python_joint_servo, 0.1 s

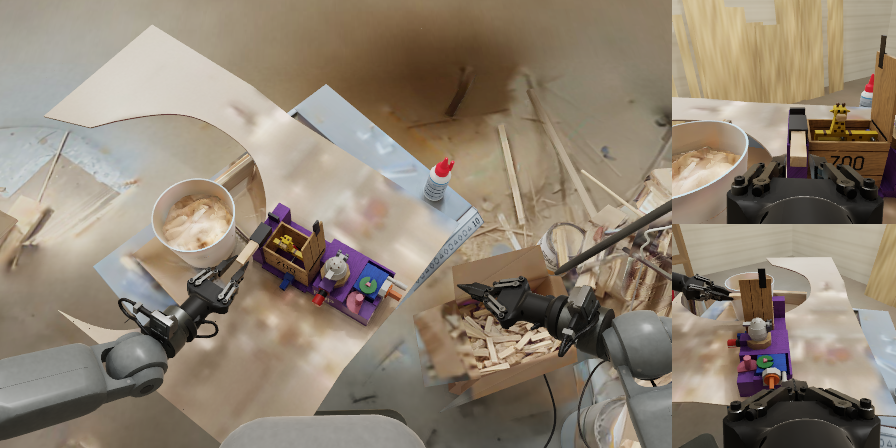R joints 48 -22 -81 116 57 -23 -53, 393 -288 185, 48 69 -54, 82 -57 0, 0. L joints 135 24 -64 -125 -75 -16 -28, 485 130 102, 80 -50 -34, -54 -84 -2, 27. Camera 70 -43 1113, 44 -2 -90, -3 -100 1
right.servo_j([0.840, -0.388, -1.405, 2.032, 0.989, -0.393, -0.930])
right.gripper.move(0.000)
left.servo_j([2.358, 0.411, -1.109, -2.178, -1.316, -0.286, -0.491])
left.gripper.move(0.027)

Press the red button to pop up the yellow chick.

left.servo_j([2.322, 0.350, -1.088, -2.211, -1.294, -0.254, -0.467])
